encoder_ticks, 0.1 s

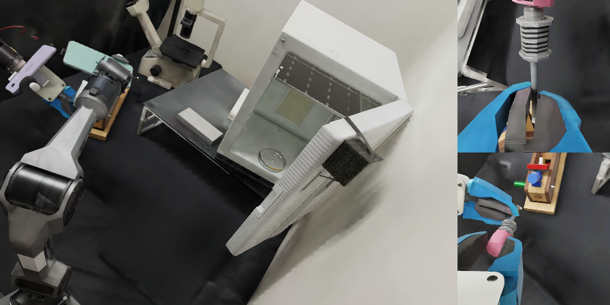R joints 26 86 -91 20 68 121, 328 -14 230, 35 47 -81, 63 -76 -16, 26. L joints 0 85 -62 -59 57 -95, 378 47 146, 40 -73 -55, -83 -4 -55, 5. Camera -174 -509 867, 74 13 -66, 47 -80 37
2348,3031,1008,2274,2827,3421,26,2052,3013,1347,1379,2693,962,5

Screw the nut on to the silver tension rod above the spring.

2306,3036,1025,2330,2826,3502,10,2049,3014,1346,1378,2699,958,0
